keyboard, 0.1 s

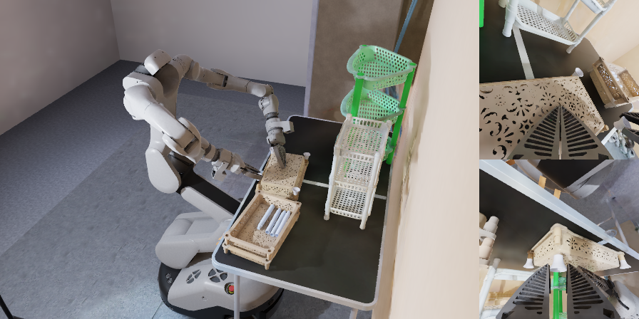R 84 1154 1566, 77 58 25, -31 0 95, 30. L 207 1188 1682, 18 60 -78, -59 -56 -57, 0. Camera 1253, 0 56 83, 100 0 0

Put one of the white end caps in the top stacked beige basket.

R> r6 x6
